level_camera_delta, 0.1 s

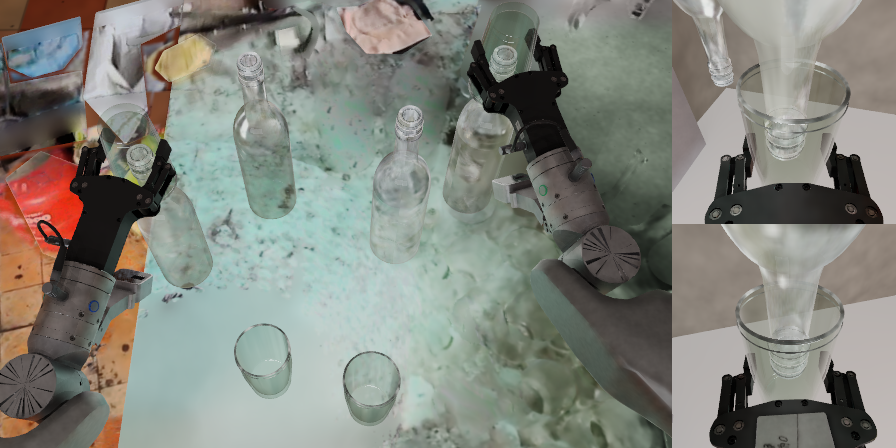R 182 563 548, -27 -18 95, -96 0 -27, 57. L -221 587 434, 24 -18 95, -97 0 25, 57. Camera 862, -1 86 50, 100 1 0

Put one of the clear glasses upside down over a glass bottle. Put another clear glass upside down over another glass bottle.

R500531500499500499460 L502529500499500500458
